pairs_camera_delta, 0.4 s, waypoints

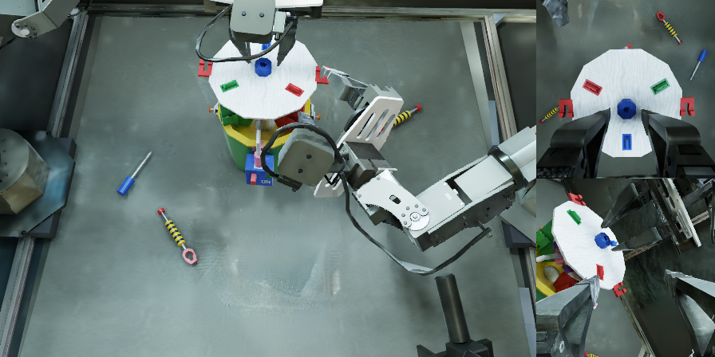R 62 -105 645, -43 -70 57, 40 -72 -57, 63. L -5 -173 727, -2 65 76, -100 -8 5, 37. Camera 836, -1 -44 -90

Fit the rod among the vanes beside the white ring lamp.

R: position x=+0 y=-1 z=+0 rotation rx=-0.8 ry=+0.2 rz=+0.2 grip=+1 | L: position x=-40 y=-9 z=-18 rotation rx=+5.5 ry=+2.4 rz=+0.9 grip=+1
